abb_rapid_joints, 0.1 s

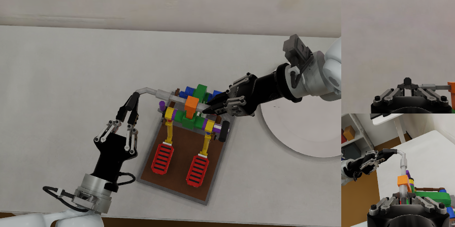R joints 56 44 -108 90 90 -16 -49, 488 -49 316, -4 75 -66, 94 -19 -28, 19. L joints 25 -33 58 -117 -28 -26 -61, 489 108 321, 94 -26 21, -26 -97 -1, 15. Camera 113 -1 1092, 42 3 -91, 8 -100 0
T_ROB_R: MoveAbsJ [56.2,44.4,-107.9,89.9,90.4,-15.7,-49.4], vmax, fine, tool0;
T_ROB_R: g_MoveTo 19.2;
T_ROB_L: MoveAbsJ [24.6,-33.4,58.0,-116.9,-28.4,-25.8,-61.0], vmax, fine, tool0;
T_ROB_L: g_MoveTo 14.8;

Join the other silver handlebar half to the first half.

T_ROB_R: MoveAbsJ [56.2,44.5,-107.9,89.9,90.4,-15.7,-49.4], vmax, fine, tool0;
T_ROB_R: g_MoveTo 0.0;
T_ROB_L: MoveAbsJ [24.7,-34.3,58.1,-117.1,-27.9,-25.1,-61.7], vmax, fine, tool0;
T_ROB_L: g_MoveTo 0.0;
